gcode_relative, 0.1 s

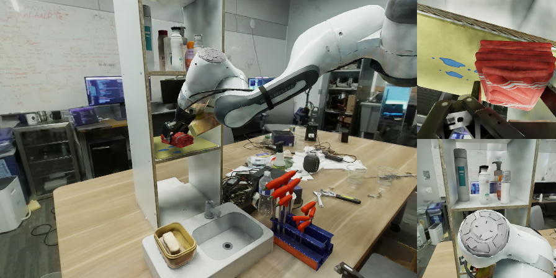R 751 101 388, 65 -2 -76, -17 97 -17, 68. Camera 73 432 596, 79 -55 -28, -57 -82 0

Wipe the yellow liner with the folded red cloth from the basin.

G91 G1 X5.2 Y0.5 Z-10.8 A0.1 B0.2 C-0.1 S27.4
